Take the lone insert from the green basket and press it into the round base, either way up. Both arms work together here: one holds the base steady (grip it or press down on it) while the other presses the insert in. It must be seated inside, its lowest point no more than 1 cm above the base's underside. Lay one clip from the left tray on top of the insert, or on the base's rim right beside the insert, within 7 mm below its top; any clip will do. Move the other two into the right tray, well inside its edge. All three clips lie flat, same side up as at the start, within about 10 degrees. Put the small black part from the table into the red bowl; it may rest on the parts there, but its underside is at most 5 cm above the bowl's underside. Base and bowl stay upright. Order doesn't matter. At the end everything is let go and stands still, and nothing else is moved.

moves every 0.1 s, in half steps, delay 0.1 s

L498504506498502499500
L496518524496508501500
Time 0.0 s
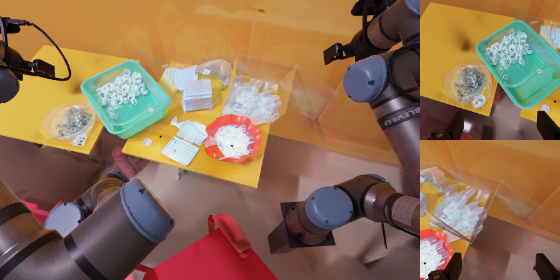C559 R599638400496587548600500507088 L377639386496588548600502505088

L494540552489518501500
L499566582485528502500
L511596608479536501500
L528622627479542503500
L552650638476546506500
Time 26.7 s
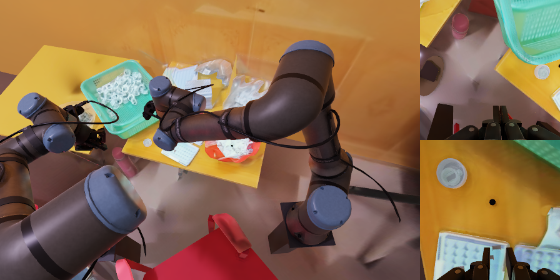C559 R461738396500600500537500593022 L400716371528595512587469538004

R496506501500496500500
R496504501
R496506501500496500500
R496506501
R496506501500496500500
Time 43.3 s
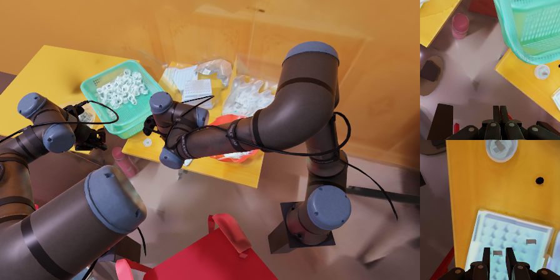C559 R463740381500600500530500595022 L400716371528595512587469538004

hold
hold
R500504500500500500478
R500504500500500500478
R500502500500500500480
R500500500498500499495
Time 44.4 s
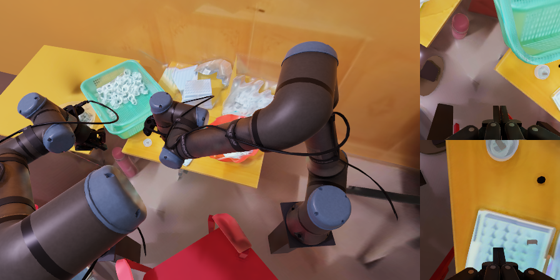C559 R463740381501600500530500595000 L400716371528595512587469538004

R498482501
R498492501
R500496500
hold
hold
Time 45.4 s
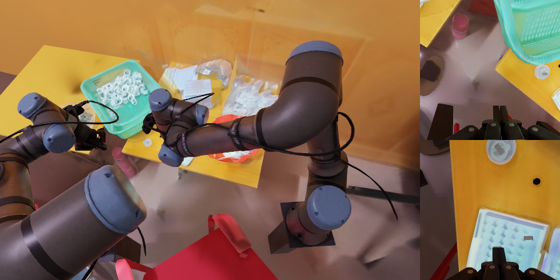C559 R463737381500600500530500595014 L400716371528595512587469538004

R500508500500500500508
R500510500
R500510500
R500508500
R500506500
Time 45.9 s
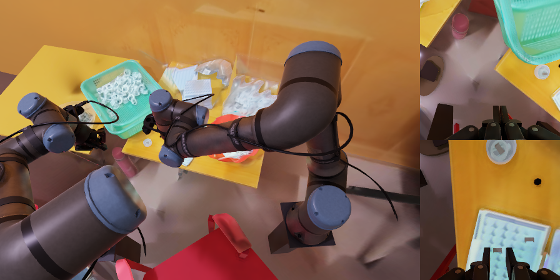C559 R463738381500600500530500595022 L400716371528595512587469538004

R500504500
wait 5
R500502500
R500504500
R500506500
R502506501
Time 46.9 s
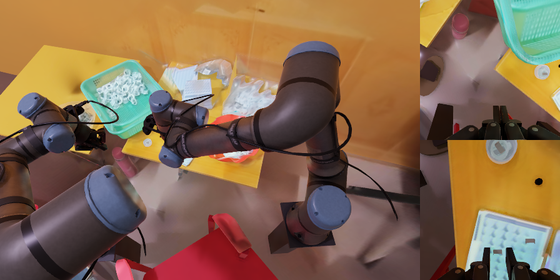C559 R463739381500600500530500595022 L400716371528595512587469538004

R502506501
R500506500
R500506500
R501506498
R501506498
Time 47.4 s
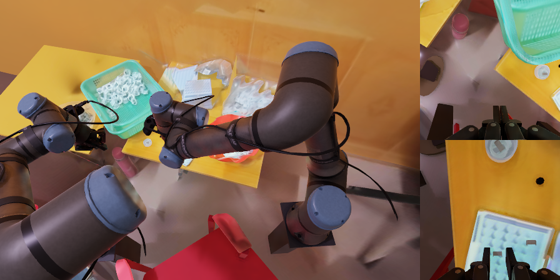C559 R463741381500600500530500595022 L400716371528595512587469538004

R501506498
R500504500
hold
hold
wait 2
R500500500500500500478
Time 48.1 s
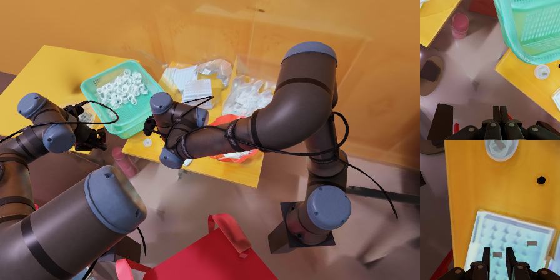C559 R463741381500600500530500595022 L400716371528595512587469538004

R500500500500500500478
R500500500500500500480
R500500500500500500490
R500500500500500500490
R500500500500500500490
R500488500
R500476500
R498474499
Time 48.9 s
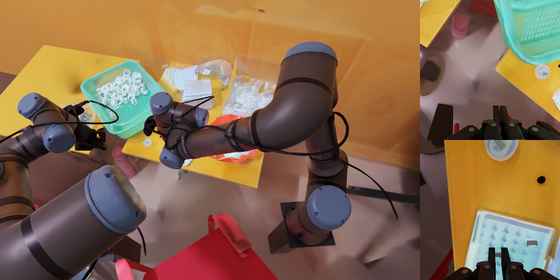C559 R463740381501600500530500595011 L400716371528595512587469538004

R498484499
R498494499
R498496499
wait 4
R531502547
R596508631
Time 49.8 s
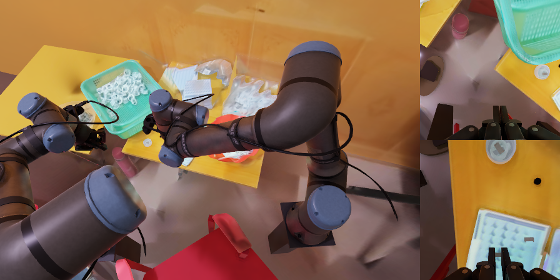C559 R464738382500600500530500595011 L400716371528595512587469538004

R628512664
R588510604
R529506530
R502504499
R502504499
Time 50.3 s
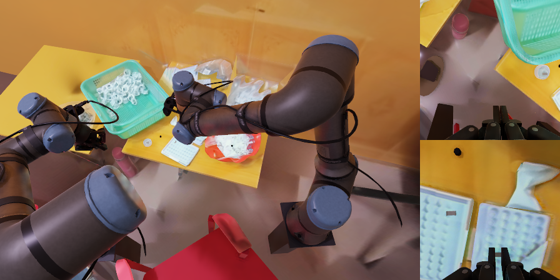C559 R480739403500600500530500595011 L400716371528595512587469538004

R502504499
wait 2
R500504500
R500504500
R500506500
R500506500
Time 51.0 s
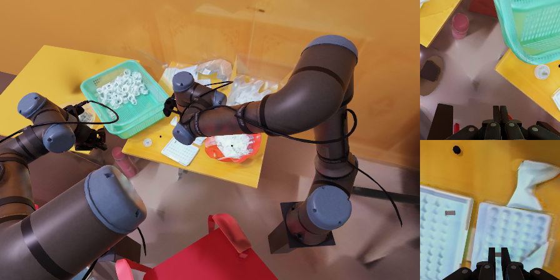C559 R480740403500600500530500595011 L400716371528595512587469538004

R500506500
R500506500
R500506500
R500506500
hold
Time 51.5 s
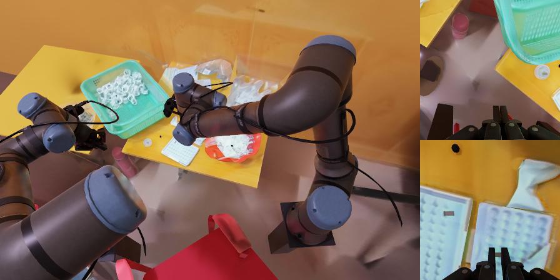C559 R480741403500600500530500595011 L400716371528595512587469538004

hold
hold
hold
R500500500500500500514
R500500500500500500512
R500498500500500500512
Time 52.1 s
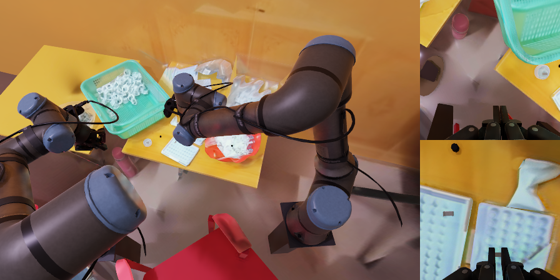C559 R480742403500600500530500595015 L400716371528595512587469538004

hold
R500486500
R500474500
R498474501
R498486501
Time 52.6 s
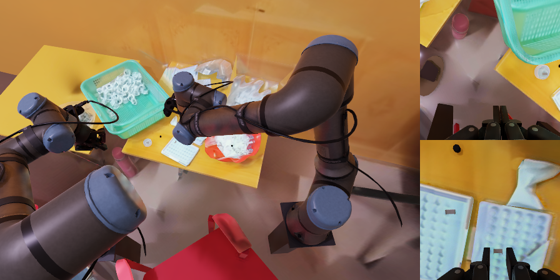C559 R480739403500600499530500595023 L400716371528595512587469538004

R498496501
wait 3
R468498481
R409500439500496500500
R385504418500494500500
R426506443
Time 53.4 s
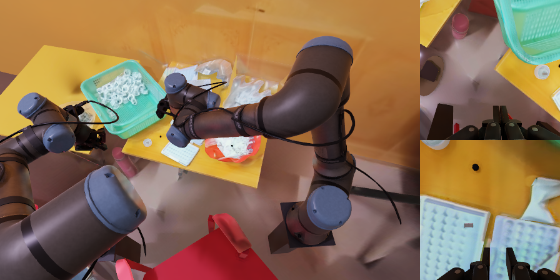C559 R467738394500600500528500596023 L400716371528595512587469538004

R480504482
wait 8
R499504502
R498506501
R496506501
R496504501
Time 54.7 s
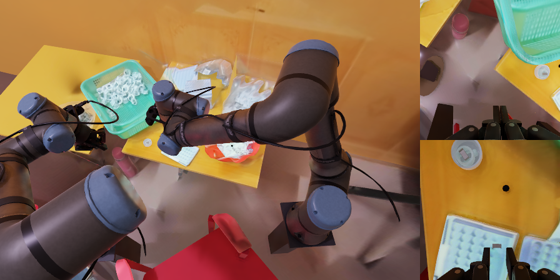C559 R464739392500600500528500596023 L400716371528595512587469538004

R496504501
R496504501
R496504501
R496504499
R496504499
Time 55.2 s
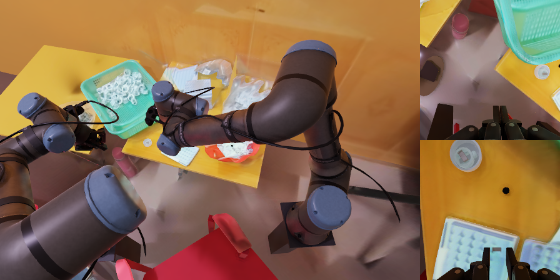C559 R464740393500600500528500596023 L400716371528595512587469538004

R494504498
R494506500
R494504500
R496504499
R496504499
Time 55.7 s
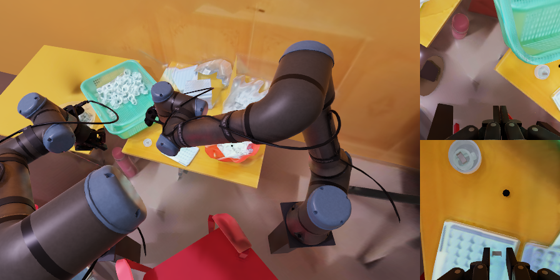C559 R463741393500600500528500596023 L400716371528595512587469538004

R496502499
hold
hold
hold
hold
R501500498500498500478
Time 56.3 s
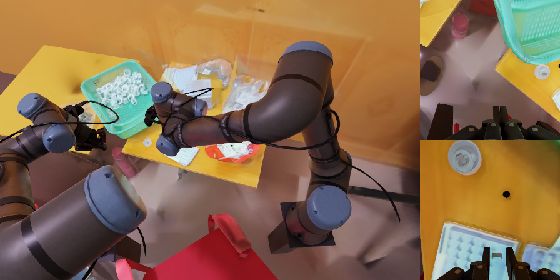C559 R462742393500600500528500596023 L400716371528595512587469538004

R500500500500498500478
R500500500500500500479
R500500500500500500490
R500500500500500500490
R500500500500500500490
